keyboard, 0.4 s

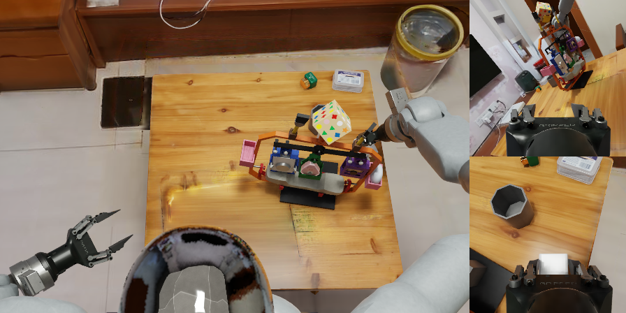R 361 1269 663, -20 94 29, 94 11 31, 50. L -250 1095 363, 77 24 59, 41 53 -74, 63. Camera 1318, 0 90 44, 100 0 0

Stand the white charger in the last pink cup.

R> d45 r22 w14 e4 j1 x41 L> d39 f20 s5 i5 e3 l1 x1
